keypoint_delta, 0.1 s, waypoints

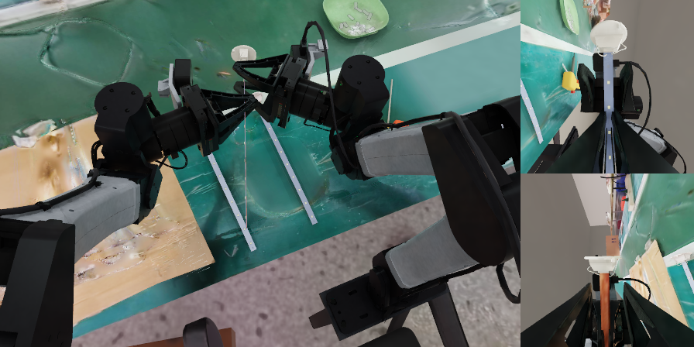R -13 494 387, -93 -1 37, -3 100 -4, 44. L -7 491 336, 88 4 46, 4 -100 2, 9. Camera 695, 3 91 41, 100 -3 0

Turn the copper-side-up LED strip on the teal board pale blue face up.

R550500481500505498500495498 L500500500500509500500491500
